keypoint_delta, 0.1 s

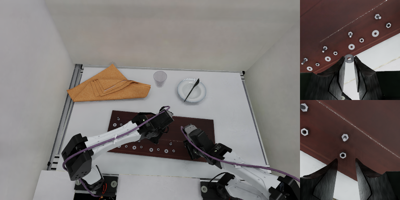R 214 951 268, -24 86 45, 88 -1 48, 31. L 21 868 310, 23 91 34, 82 1 -57, 19. Camera 995, 0 86 51, 100 0 0

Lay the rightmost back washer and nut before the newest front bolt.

R527466501503498509516498504 L500500500490500507510500493
